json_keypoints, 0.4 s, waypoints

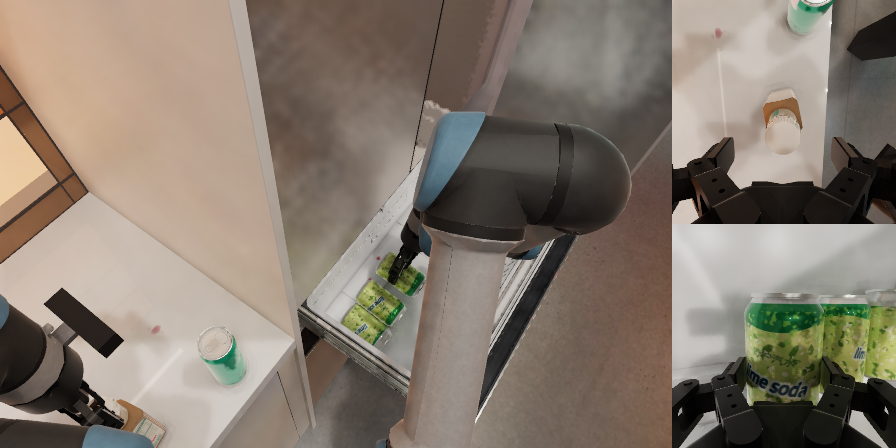R 521 -362 88, -10 31 -95, -52 80 31, 63. L 333 223 490, 0 0 -100, -85 -52 0, 85. Camera 70 -8 1152, 50 -21 -84, -39 -92 0
{"right": {"points": [533.6, -398.8, 201.1, 542.8, -395.1, 74.5, 499.9, -329.0, 100.6]}, "left": {"points": [332.5, 223.7, 609.9, 287.9, 195.8, 490.1, 377.1, 250.4, 489.8]}}

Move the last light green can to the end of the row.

{"right": {"points": [534.2, -399.5, 179.9, 537.6, -386.7, 56.9, 506.4, -338.7, 75.8]}, "left": {"points": [332.4, 225.1, 579.8, 295.3, 203.6, 460.0, 368.0, 246.2, 459.5]}}
